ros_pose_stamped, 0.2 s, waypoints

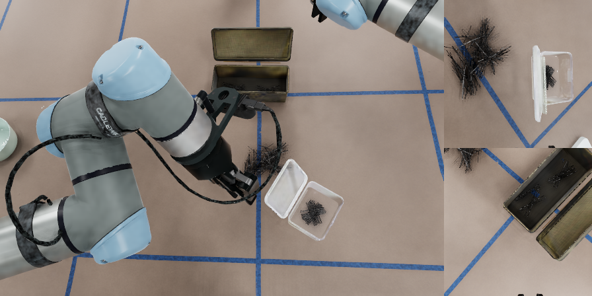R 678 -136 182, 0 0 -100, 78 63 0, 16. L 306 23 143, -23 -39 -89, -47 -76 45, 34. Camera 160 -4 706, 38 11 -92, 3 -99 -10
right_pose: {position: {x: 0.6782, y: -0.1358, z: 0.1820}, orientation: {x: -0.430, y: -0.903, z: 0.002, w: 0.001}}
right_gripper: {position: 0.0160}
left_pose: {position: {x: 0.3056, y: 0.0227, z: 0.1429}, orientation: {x: 0.936, y: -0.265, z: -0.062, w: 0.223}}
left_gripper: {position: 0.0341}

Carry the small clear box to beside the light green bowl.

right_pose: {position: {x: 0.6782, y: -0.1357, z: 0.1820}, orientation: {x: -0.430, y: -0.903, z: 0.002, w: 0.001}}
right_gripper: {position: 0.0159}
left_pose: {position: {x: 0.3075, y: 0.0209, z: 0.1416}, orientation: {x: 0.934, y: -0.264, z: -0.064, w: 0.231}}
left_gripper: {position: 0.0343}
